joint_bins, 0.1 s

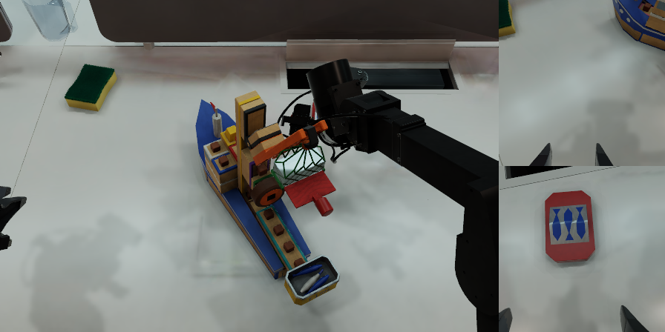R joints 22 123 98 -28 17 26, 528 -136 78, 61 -5 -79, -14 -99 -5, 71. L joints 25 63 50 -38 39 41, 306 322 188, 67 -37 -64, -49 -87 0, 28. Camera -3 -8 719, 57 2 -82, 3 -100 0

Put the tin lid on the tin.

127 131 129 132 129 124 210 128 128 128 128 128 128 80
